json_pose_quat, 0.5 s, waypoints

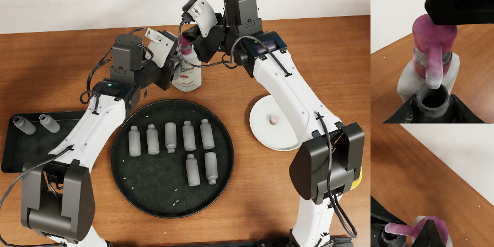R 514 2 259, 53 68 -51, 79 -61 -1, 0. L 484 37 201, 63 -60 -49, -67 -74 5, 30. Camera 24 20 891, 37 0 -93, -5 -100 -2
{"right": {"position": [0.514, 0.002, 0.259], "rotation": [0.222, -0.780, -0.380, -0.445], "gripper": 0.000}, "left": {"position": [0.484, 0.037, 0.201], "rotation": [0.203, 0.811, -0.299, 0.461], "gripper": 0.030}}

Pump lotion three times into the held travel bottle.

{"right": {"position": [0.515, -0.001, 0.235], "rotation": [0.217, -0.800, -0.376, -0.415]}, "left": {"gripper": 0.000}}
